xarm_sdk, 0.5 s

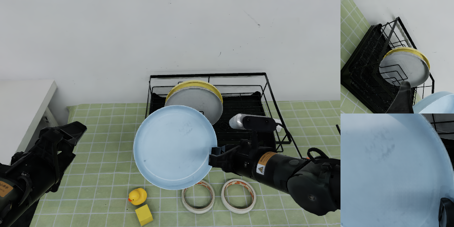R 318 -53 208, 63 51 -58, 27 -85 -45, 4. L 272 220 323, 88 -27 -38, 21 -49 84, 65. Camera 23 31 669, 67 3 -74, -1 -100 -5
right.set_servo_cartesian([317.6, -52.9, 208.3, -142.2, -42.3, -10.2])
right.set_gripper_position(32)
left.set_servo_cartesian([272.0, 219.7, 323.2, 114.1, -22.4, 63.1])
left.set_gripper_position(554)

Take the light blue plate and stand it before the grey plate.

right.set_servo_cartesian([397.4, -34.2, 243.6, -143.7, -67.4, -11.1])
right.set_gripper_position(0)
left.set_servo_cartesian([320.2, 180.1, 358.5, 109.9, 1.5, 69.4])
left.set_gripper_position(436)
